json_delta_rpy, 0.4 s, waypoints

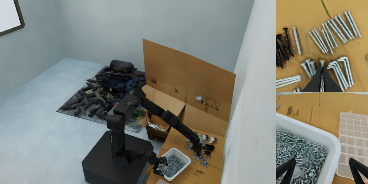R 442 -229 104, 77 1 -63, -1 -100 -3, 99. L 660 109 22, 43 -19 -88, -39 -92 1, 4. Camera 663 -1256 1546, -34 76 -56, 91 41 0

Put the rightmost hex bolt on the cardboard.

{"left": {"position": {"x": -52.3, "y": 46.0, "z": 33.3}, "rotation": {"roll": -0.3, "pitch": -1.0, "yaw": -7.1}, "grip": 0.00}}
